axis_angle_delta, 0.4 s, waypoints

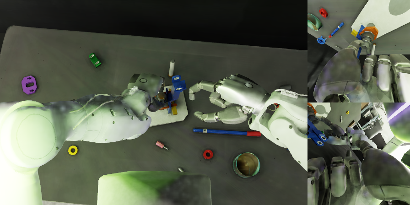R 389 -102 305, -11 77 -62, -96 -24 -13, 29, tips -51 -71 199, -48 -108 198, -29 -73 101, -9 -77 96, 10 -85 87. L 473 -21 115, 2 -24 -97, 100 7 0, 23, tips -44 80 194, -44 112 194, -23 80 98, -2 81 92, 15 86 84. Camera 175 2 1053, 28 0 -96, 0 -100 0

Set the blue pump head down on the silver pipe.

right position: 0.0 0.0 0.0; gripper: 3.1; thumb: 0.0 0.0 0.0; index: 0.0 0.1 0.0; middle: 0.0 0.0 0.0
left position: 0.0 -0.1 -1.0; rotation: -0.08 -0.51 -0.85 0.2; gripper: 0.0; thumb: 0.0 0.0 0.0; index: 0.0 0.0 0.0; middle: 0.0 0.0 0.0
